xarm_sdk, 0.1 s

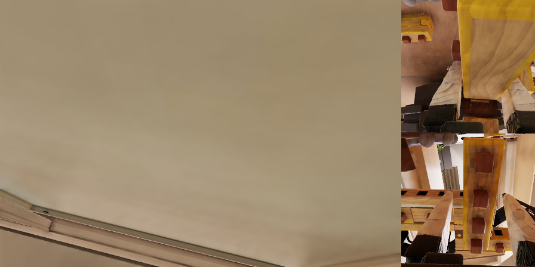R 138 -88 113, -16 95 -25, -98 -14 11, 49. L 177 -9 166, -44 -16 -88, 14 -98 10, 31. Camera 521 97 952, -45 -9 -89, -19 98 0
right.set_servo_cartesian([138.2, -88.2, 113.5, 157.2, 74.0, -103.9])
right.set_gripper_position(416)
left.set_servo_cartesian([177.4, -9.4, 165.5, 173.5, 27.2, 5.3])
left.set_gripper_position(264)

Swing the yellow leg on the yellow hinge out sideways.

right.set_servo_cartesian([136.0, -82.2, 110.7, 157.7, 73.6, -103.4])
right.set_gripper_position(383)
left.set_servo_cartesian([177.7, -9.4, 165.6, 173.4, 27.1, 5.3])
left.set_gripper_position(0)
